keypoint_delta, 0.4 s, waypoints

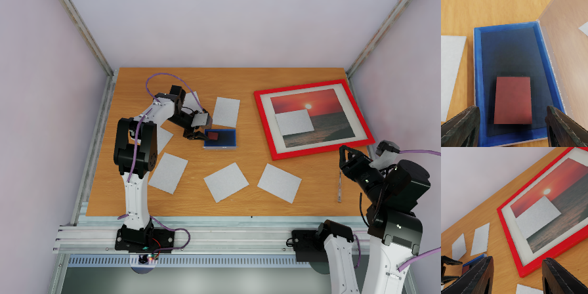R 371 611 259, -9 45 89, 81 55 -19, 37. L -44 844 440, 74 66 -12, -15 -1 -99, 49. Camera 891, 1 91 41, 100 -1 0

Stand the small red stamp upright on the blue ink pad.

R500500500504502499496497501 L506519498508491496507491505
